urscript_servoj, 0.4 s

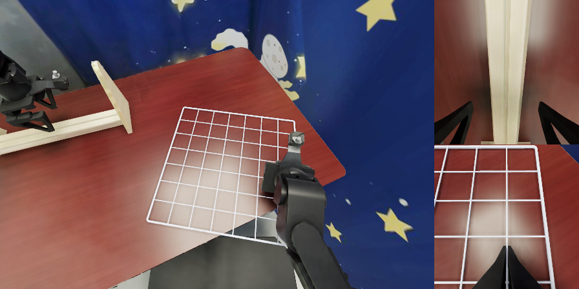R joints 13 3 26 -119 14 -33 69, 419 -139 13, 64 -11 -76, -17 -99 0, 2. L joints 56 -59 -59 60 51 -73 -62, 546 465 71, 1 -4 -100, -95 -32 0, 79. Torso joints 100. Base. Camera 219 24 476, 51 -1 -86, -1 -100 0
servoj([0.2289, 0.0460, 0.4511, -2.0818, 0.2499, -0.5727, 1.2007]) # right
rq_move(250) # right
servoj([0.9859, -1.0234, -1.0366, 1.0410, 0.8821, -1.2662, -1.0807]) # left
rq_move(54) # left
set_torso([0.100])
set_base([0.000, 0.000, 0.0000])

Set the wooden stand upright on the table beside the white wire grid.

rq_move(255) # right
servoj([0.9550, -0.9952, -0.9972, 1.0138, 0.7280, -1.2718, -0.9635]) # left
rq_move(51) # left
